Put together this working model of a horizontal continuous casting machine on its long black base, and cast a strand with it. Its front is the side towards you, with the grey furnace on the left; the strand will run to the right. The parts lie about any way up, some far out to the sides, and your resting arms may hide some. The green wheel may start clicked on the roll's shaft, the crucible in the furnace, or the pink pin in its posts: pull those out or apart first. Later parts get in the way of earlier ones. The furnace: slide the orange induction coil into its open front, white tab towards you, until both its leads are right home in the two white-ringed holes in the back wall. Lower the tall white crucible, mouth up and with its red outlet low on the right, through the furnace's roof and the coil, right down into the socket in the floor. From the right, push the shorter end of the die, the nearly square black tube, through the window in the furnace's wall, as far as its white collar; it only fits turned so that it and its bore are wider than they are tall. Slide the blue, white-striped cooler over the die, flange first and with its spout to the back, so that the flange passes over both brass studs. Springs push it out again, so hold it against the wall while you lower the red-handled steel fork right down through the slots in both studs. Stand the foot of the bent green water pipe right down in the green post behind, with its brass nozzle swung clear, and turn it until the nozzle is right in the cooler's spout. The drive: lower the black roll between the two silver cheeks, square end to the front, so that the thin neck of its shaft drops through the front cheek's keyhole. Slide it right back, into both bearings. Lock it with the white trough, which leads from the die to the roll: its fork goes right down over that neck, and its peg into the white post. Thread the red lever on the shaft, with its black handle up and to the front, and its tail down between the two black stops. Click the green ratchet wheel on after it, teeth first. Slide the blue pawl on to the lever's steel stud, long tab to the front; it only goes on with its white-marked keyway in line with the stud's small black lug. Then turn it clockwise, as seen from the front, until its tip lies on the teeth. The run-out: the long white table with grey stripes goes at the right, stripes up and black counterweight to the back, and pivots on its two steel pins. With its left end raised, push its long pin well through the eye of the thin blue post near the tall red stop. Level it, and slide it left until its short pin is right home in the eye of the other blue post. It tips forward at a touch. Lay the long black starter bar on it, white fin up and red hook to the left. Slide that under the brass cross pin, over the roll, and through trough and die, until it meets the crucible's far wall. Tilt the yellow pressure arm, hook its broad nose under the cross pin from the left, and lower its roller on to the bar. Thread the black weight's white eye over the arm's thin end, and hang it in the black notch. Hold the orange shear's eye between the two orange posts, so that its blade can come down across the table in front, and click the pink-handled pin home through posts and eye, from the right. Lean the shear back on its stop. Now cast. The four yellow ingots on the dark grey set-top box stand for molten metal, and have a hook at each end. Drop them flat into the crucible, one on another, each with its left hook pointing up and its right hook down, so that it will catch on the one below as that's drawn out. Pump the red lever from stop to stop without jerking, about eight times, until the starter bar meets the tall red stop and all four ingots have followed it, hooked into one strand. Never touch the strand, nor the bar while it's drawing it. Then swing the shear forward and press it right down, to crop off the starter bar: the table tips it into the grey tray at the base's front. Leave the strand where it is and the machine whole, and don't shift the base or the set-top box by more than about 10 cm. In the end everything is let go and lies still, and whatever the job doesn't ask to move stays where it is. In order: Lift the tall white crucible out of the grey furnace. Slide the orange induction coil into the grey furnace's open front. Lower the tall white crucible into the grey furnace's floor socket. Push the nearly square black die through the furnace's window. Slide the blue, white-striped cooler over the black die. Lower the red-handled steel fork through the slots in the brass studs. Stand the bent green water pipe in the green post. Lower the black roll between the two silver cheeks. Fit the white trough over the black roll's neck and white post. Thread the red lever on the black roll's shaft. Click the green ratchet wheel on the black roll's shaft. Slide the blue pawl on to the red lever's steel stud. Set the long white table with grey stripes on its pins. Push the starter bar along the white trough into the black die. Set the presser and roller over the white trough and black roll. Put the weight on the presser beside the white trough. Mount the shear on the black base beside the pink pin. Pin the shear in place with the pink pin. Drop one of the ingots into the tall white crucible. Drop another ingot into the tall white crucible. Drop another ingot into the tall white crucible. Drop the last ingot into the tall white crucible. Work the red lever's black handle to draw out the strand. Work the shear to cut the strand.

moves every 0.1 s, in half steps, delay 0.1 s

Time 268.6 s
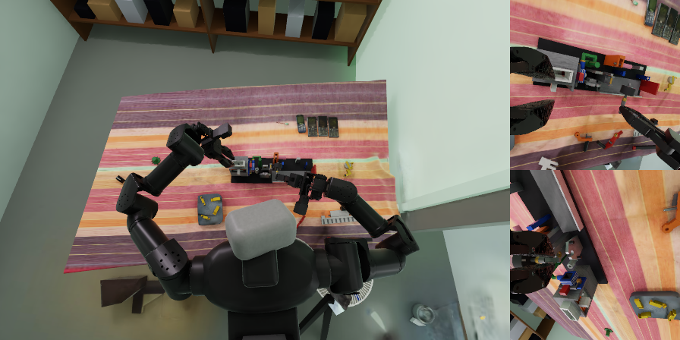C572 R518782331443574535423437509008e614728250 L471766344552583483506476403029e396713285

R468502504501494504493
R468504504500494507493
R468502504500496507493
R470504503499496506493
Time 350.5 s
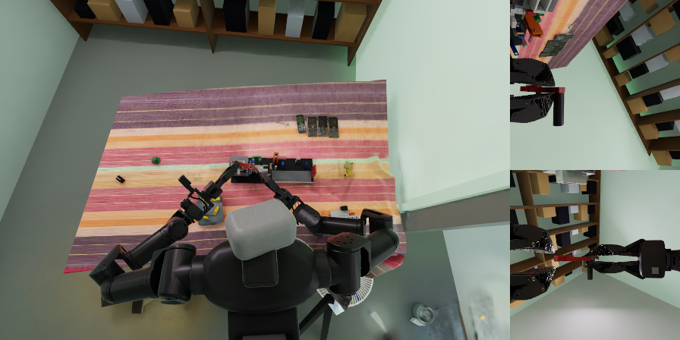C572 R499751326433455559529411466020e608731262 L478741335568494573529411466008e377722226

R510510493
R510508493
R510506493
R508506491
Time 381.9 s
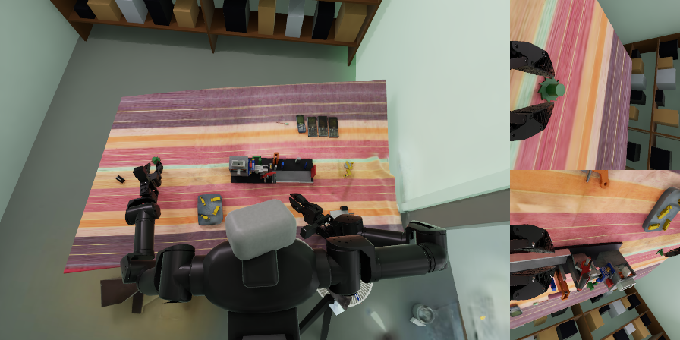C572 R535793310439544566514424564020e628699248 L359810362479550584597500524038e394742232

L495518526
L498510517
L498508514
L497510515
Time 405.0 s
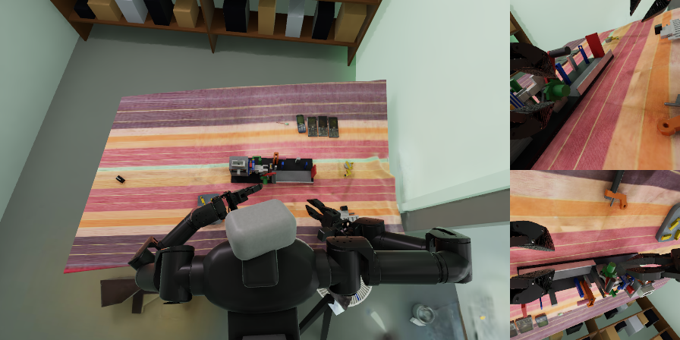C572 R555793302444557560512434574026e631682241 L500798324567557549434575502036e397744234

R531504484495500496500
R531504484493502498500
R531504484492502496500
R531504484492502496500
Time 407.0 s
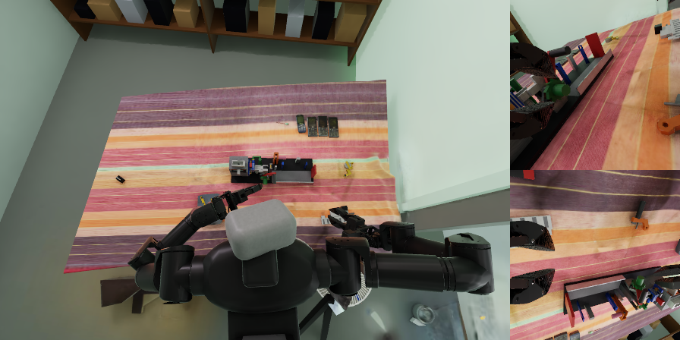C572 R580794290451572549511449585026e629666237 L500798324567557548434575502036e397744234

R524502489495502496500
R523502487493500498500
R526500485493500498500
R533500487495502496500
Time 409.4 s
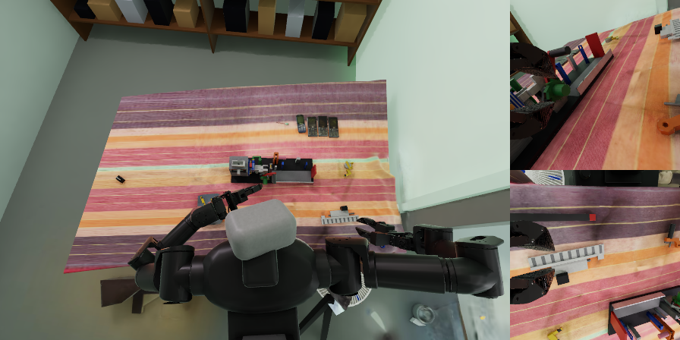C572 R611794276460585533512469594026e627658237 L500798324567557548434575502036e397744234

R522500489e498496511
R522500489496502498500
R526500488493502498500
R529500485493502498500
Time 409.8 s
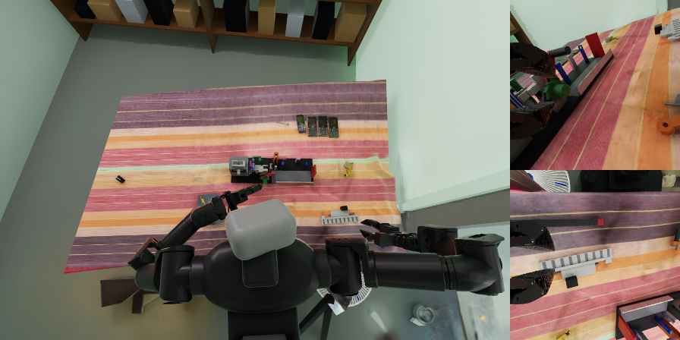C572 R616794273461587530512472595026e627658238 L500798324567557548434575502036e397744234

R530500487493502498500
R531502484493502498500
R529502485493500498500
R529502485493500498500
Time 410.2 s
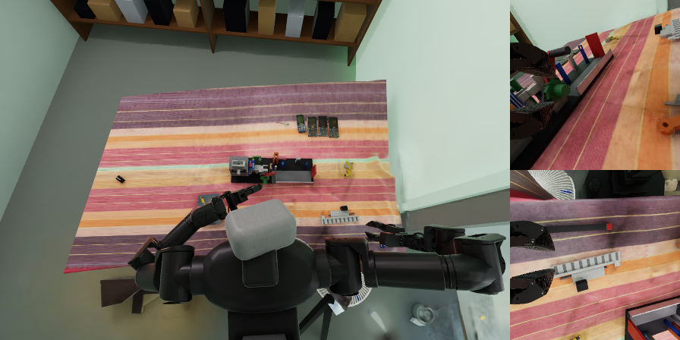C572 R621794271463589527513476596026e627658239 L500798324567557548434575502036e397744234

R522500489
R520500490496502498500
R525502486493502498500
R528502484493502498500
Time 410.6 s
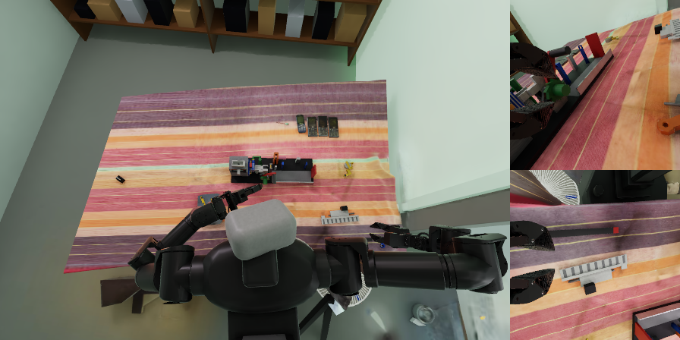C572 R626794269464590524513479597026e627659239 L500798324567557548434575502036e397744234

R529500485493500498500
R528500484493500498500
R529500485495502496500
R528502487493502498500
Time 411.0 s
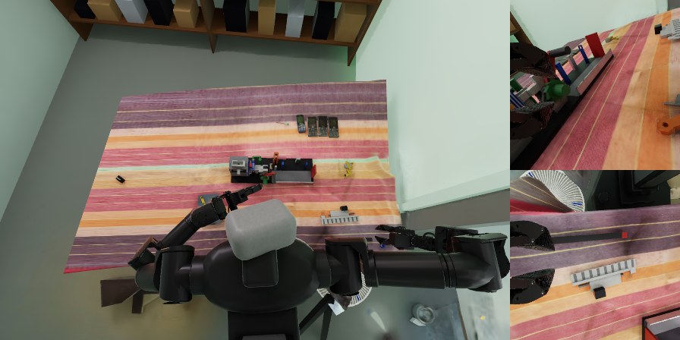C572 R632794266466592521513483598026e628660239 L500798324567557548434575502036e397744234

R522502486493500498500
R522500489496500498500
R524500489496502498500
R531502484493502498500
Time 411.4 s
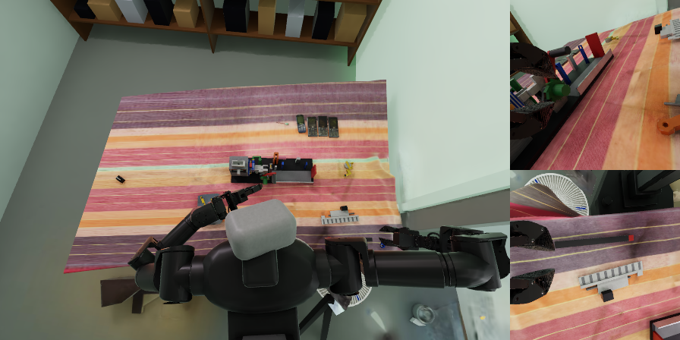C572 R636794264467593518514486598026e628661240 L500798324567557548434575502036e397744234

R529502483493502498500
R528500484493502498500
R528500484493500498500
R526500485493500498500
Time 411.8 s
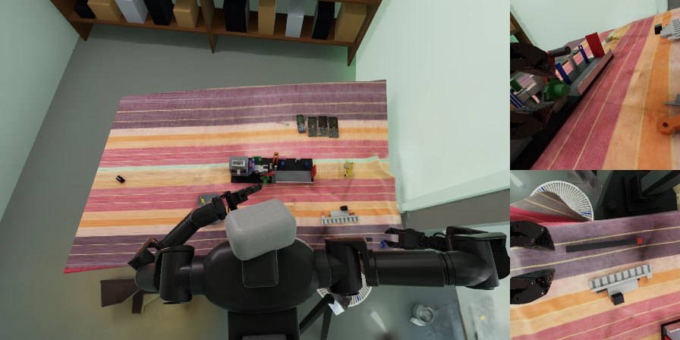C572 R642794262469594514515490598026e628663240 L500798324567557548434575502036e397744234

R522500489495502496500
R520500490
R522500489496500498500
R520502487493500498500
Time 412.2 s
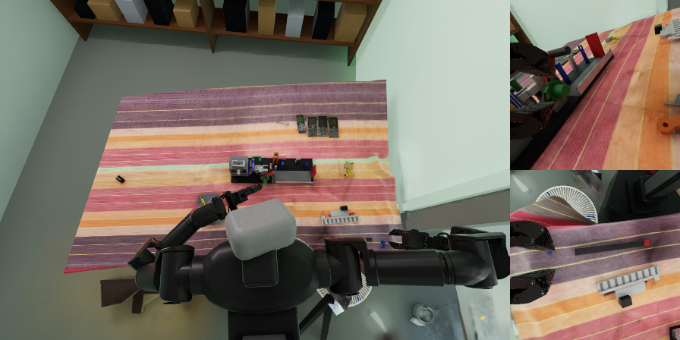C572 R646794260470595511515493599026e629664240 L500798324567557548434575502036e397744234

R517502489
R515500493497502500500
R514500492
R513500490496500498500
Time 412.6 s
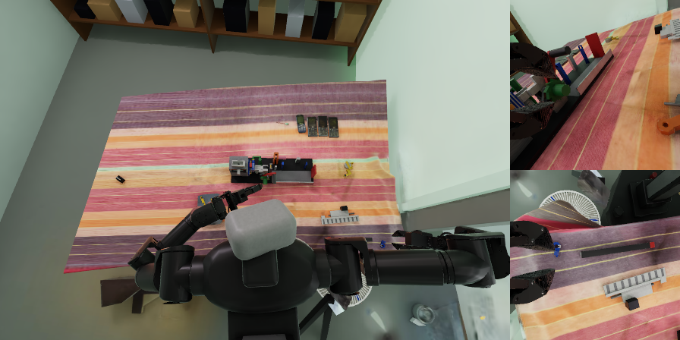C572 R649794258471595509516495599026e629666241 L500798324567557548434575502036e397744234

R510500490
R511500494
R509500496497500500500
R510502493
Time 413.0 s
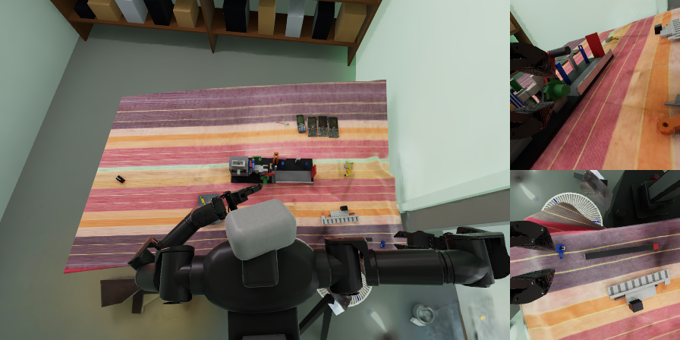C572 R651794257472596508516497599026e629666241 L500798324567557548434575502036e397744234

R509500496
R510500493497502500500
R510500490
R508500491
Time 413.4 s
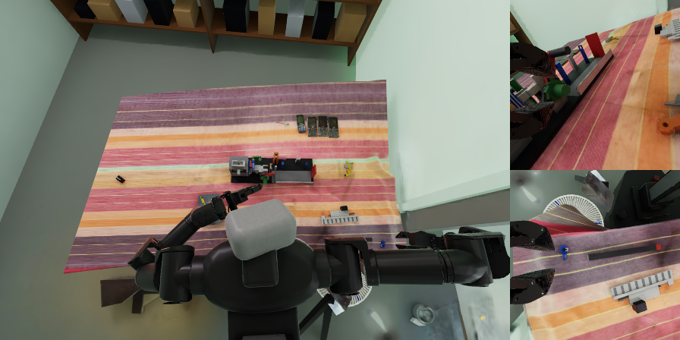C572 R653794257472596507516498599026e630668241 L500798324567557548434575502036e397744234

R510500493496500498500
R510500493
R508500497
R508500497
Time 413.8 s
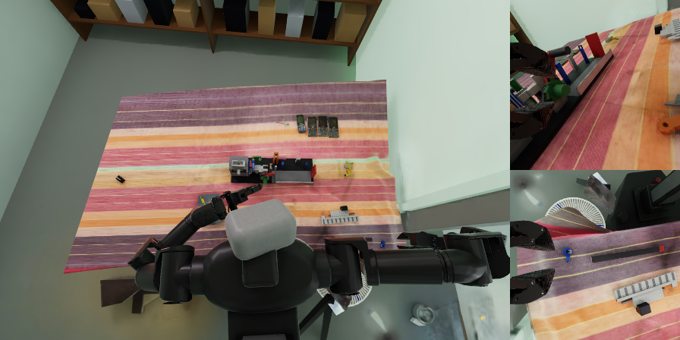C572 R655794256473596505516499599026e630668241 L500798324567557548434575502036e397744234

R504500495
R502500496
hold
hold
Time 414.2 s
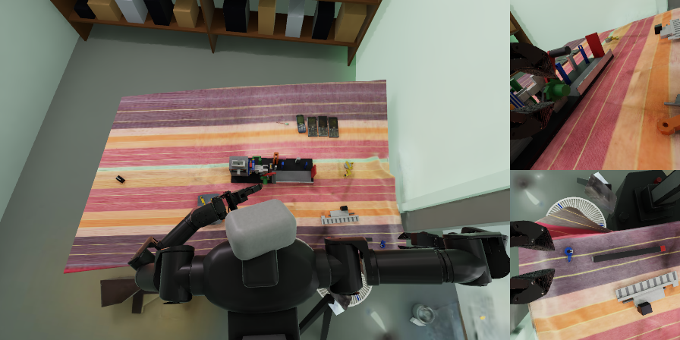C572 R655794255473596505516499599026e630669241 L500798324567557548434575502036e397744234

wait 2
R496512498
R493524498498502501500
R490530500
R493528500
R493528500500502500500
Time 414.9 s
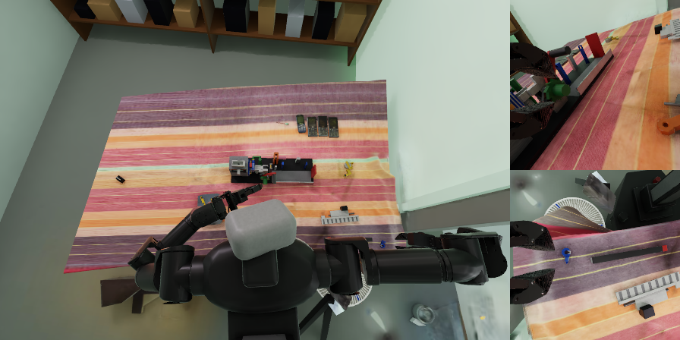C572 R654799255472596504517500598026e630672241 L500798324567557549434575502036e397744234

R495520504
R495520504
R497524502500502497500
R492528503
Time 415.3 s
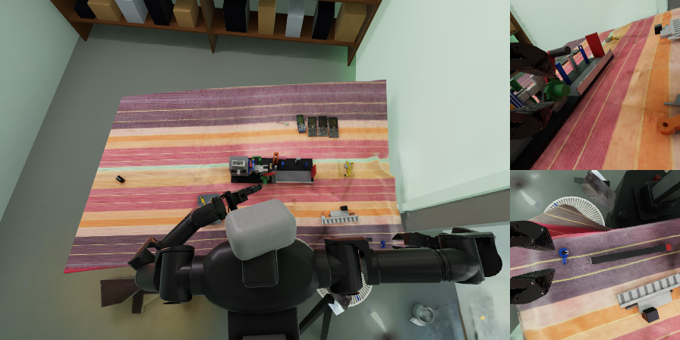C572 R653803255473596505518501598026e631675241 L500798324567557549434575502036e397744234

R488528504501502502500
R490530503
R496522501
R496520501
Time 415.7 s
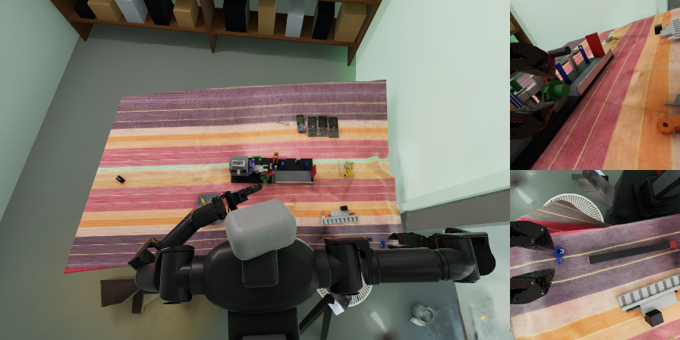C572 R651809256472596505520500598026e631678241 L500798324567557549434575502036e397744234

R496524501
R492528503
R496520505
R496516505
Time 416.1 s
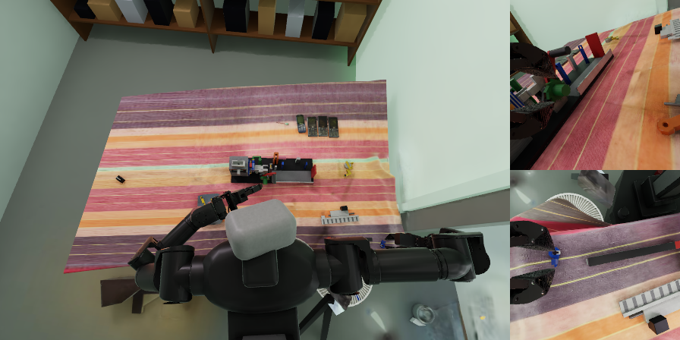C572 R650814255472596505520501598026e631682242 L500798324567557549434575502036e397744234

R499516506
R496516505
R498512507
R499506506502502499474
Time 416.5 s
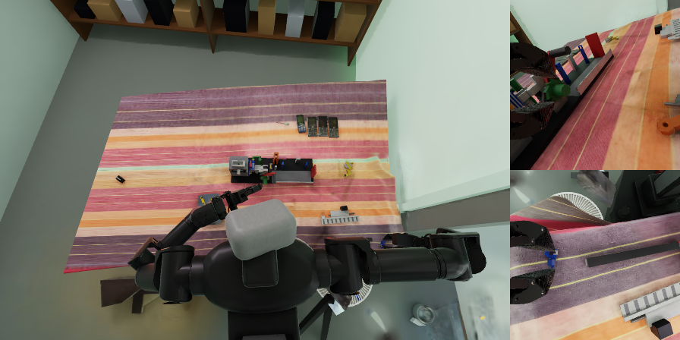C572 R649817255472596505520501598026e631684242 L500798324567557549434575502036e397744234

R502502506502500499474
R501500504500500500482
R501498504500500500493
R499498506501500502492
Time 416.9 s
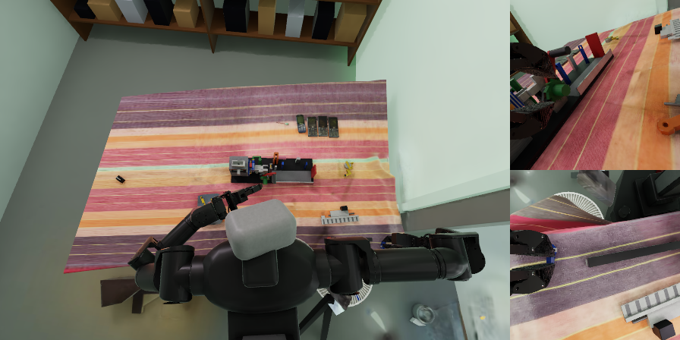C572 R649817255473596505520501598009e631684242 L500798324567557549434575502036e397744234

R499500506503500500492
R502488503
R501476502
R503478500
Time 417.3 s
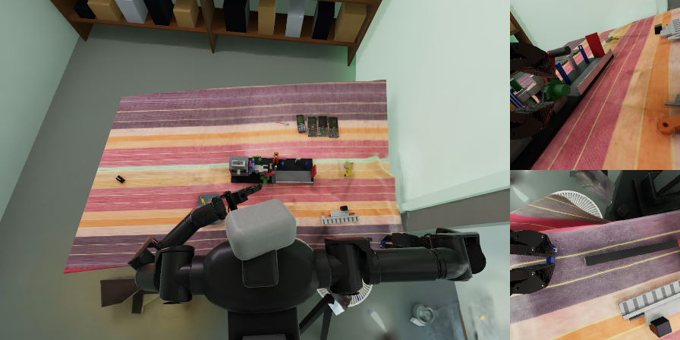C572 R649816256472596506520500598009e631683242 L500798324567557549434575502036e397744234

R500478503
R500474503
R502470503
R501470504
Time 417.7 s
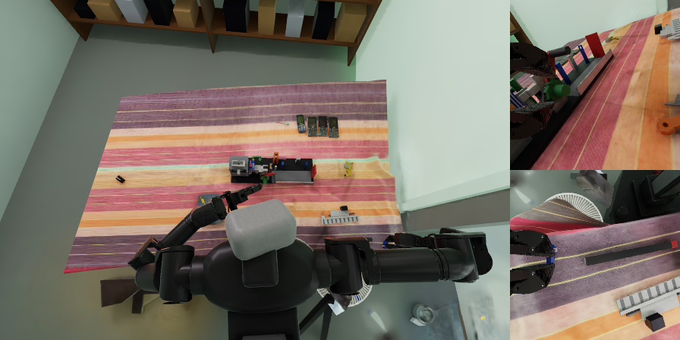C572 R649811255473596505520500598009e631678241 L500798324567557549434575502036e397744234

R500480503
R500480503
R498476504
R501468504
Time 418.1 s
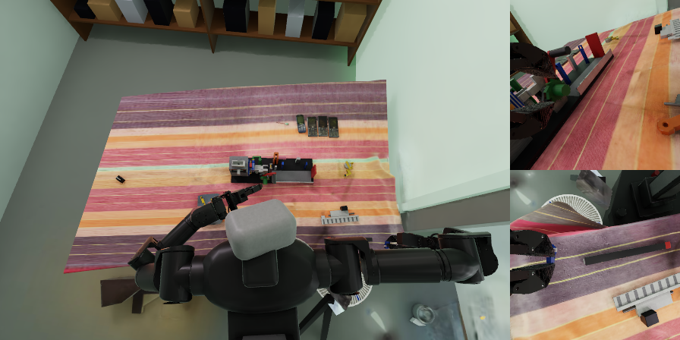C572 R649806255473596505520500598009e630674241 L500798324567557549434575502036e397744234

R498468504
R498468504
R500478503
R501490504
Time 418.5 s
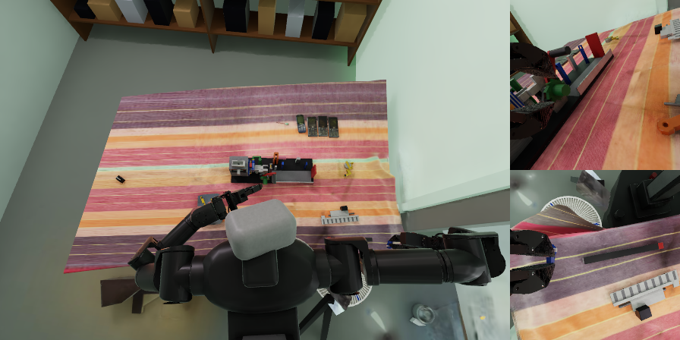C572 R649800256473596506520500598009e630669241 L500798324567557549434575502036e397744234

R500498503
R500498503
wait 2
R488500507500502500492 L493500500
R477500510500504500492 L484500499
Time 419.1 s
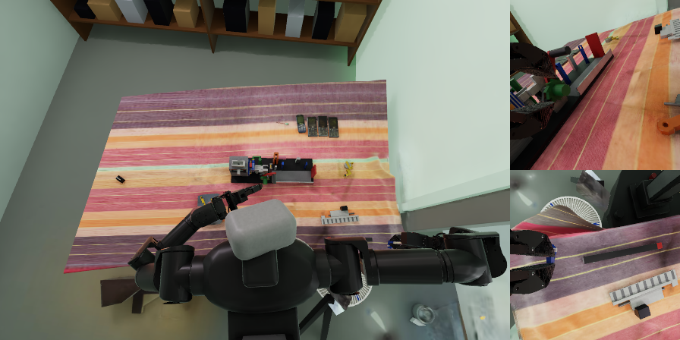C572 R649800256473596506520500598009e630668241 L500798324567557548434575502036e397743234

R468500511500506500492 L480500500
R469500509500506500492 L479500499
R468500511500506500492 L479500499
R470500510500506500492 L479500499
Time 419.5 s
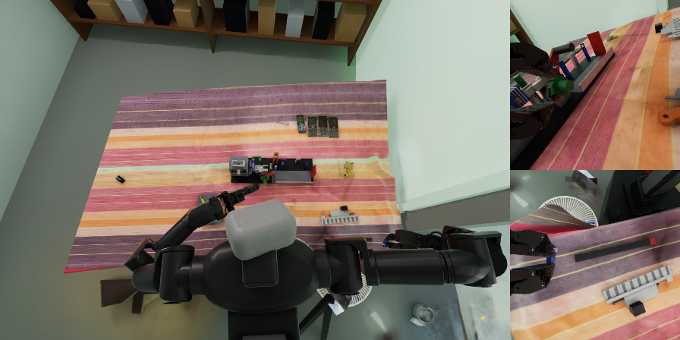C572 R643800257473596506524500597009e629664241 L496798324567557549434575502036e394742234

R474500509 L484498499
R476500508501504502492 L484500499
R476500511500506500492 L483500498
R473500511500506500492 L479500499
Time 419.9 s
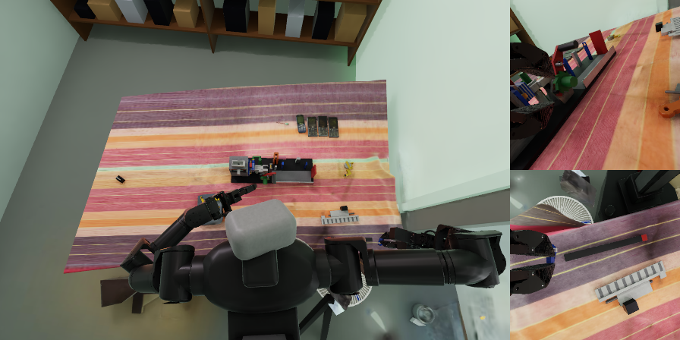C572 R639800259473596507528501596009e628661241 L492798324567557549434575502036e392740233

R468500511501506502492 L479500499
R470502510 L477500500
R470500510500506500492 L478500497
R470500513500506500492 L476500498
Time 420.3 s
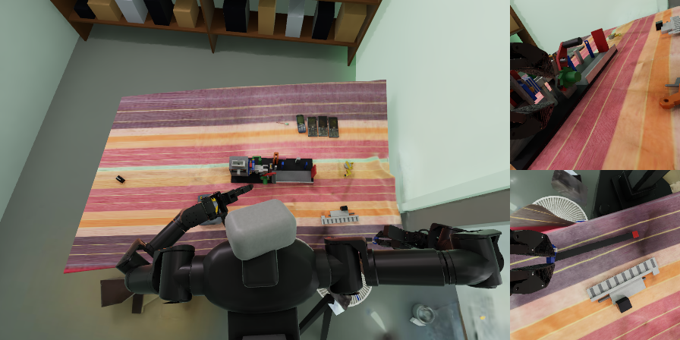C572 R633801261473596508532501595009e627659241 L488798324567557549434575502036e389737232

R474500509500504500492 L482500499
R474500509500504500492 L490500500
R473500511502506499492
R470500513503506500492
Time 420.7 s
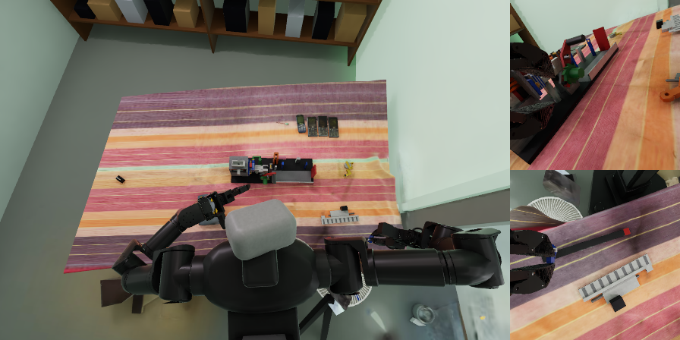C572 R628801262474596509536501593009e627657242 L485798324566557549434575502036e387736232

R470500510500506500492
R471500512500506500492
R470500513501506502492
R471500512
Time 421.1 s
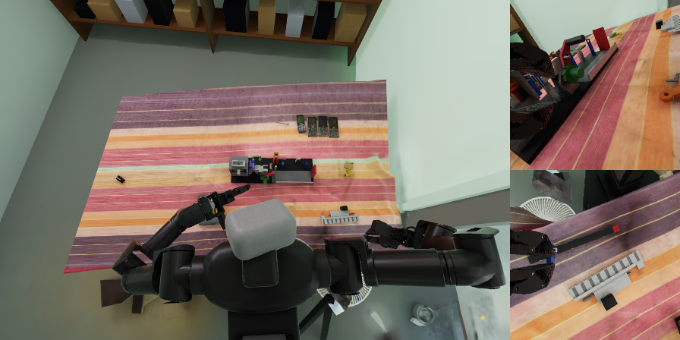C572 R622801264474596510540501592009e626656242 L485798324567557549434575502036e387736232

R476500511500504500492
R474500512500506500492
R472500513502506499492
R470500513502506499492
